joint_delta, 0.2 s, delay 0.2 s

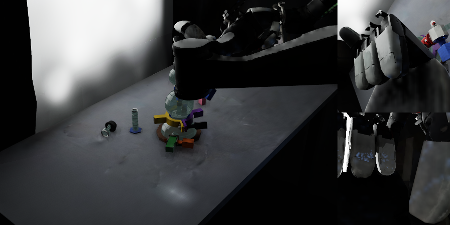R joints -57 -41 61 -24 71 21, 328 -128 268, -51 85 14, -86 -49 -15, 16, tips 44 94 67, 45 52 72, 27 74 5, 40 74 -9, 51 73 -27. L joints 6 -63 29 52 69 163, 452 83 325, 86 47 18, 33 -26 -91, 29, tips 36 -100 69, 35 -45 71, 12 -75 5, 24 -76 -10, 38 -77 -26. Camera -248 942 737, 56 -66 -51, -76 -65 0

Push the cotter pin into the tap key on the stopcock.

R523514500471510363484t500500500i500500500r500500500 L500500500500500500506t500501500i500499500l500500500
